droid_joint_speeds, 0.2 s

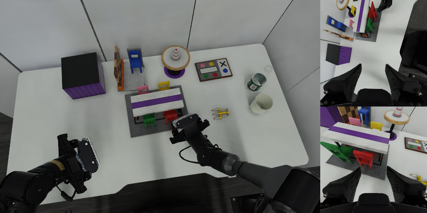R joints 41 100 -37 56 -23 -42, 337 -101 80, 72 22 -66, 34 -94 7, 68. L joints -16 59 -54 -8 63 66, 224 217 232, 38 -24 -90, -92 -24 -32, 64. Camera 109 12 860, 36 -4 -93, -12 -99 0

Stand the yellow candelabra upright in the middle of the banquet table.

[-0.34, 0.00, -0.10, -0.43, 0.69, -0.30, 0.33, 0.00, 0.00, 0.00, 0.00, 0.00, 0.00, 0.34]
